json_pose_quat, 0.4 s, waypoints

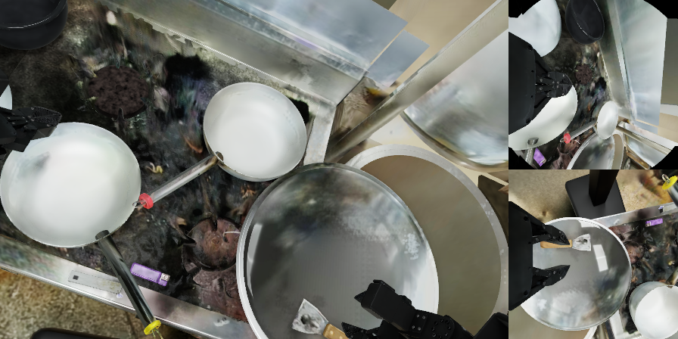R 272 -373 135, 17 16 -97, 93 -34 11, 53. L 453 263 192, 65 -40 -65, -53 -85 0, 0. Camera 150 48 896, 41 -19 -89, 19 -94 29
{"right": {"position": [0.272, -0.373, 0.135], "rotation": [0.018, -0.809, -0.575, -0.118], "gripper": 0.053}, "left": {"position": [0.453, 0.263, 0.192], "rotation": [0.116, 0.872, -0.250, 0.404], "gripper": 0.000}}

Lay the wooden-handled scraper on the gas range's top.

{"right": {"position": [0.218, -0.397, 0.099], "rotation": [0.017, -0.801, -0.590, -0.099], "gripper": 0.054}}
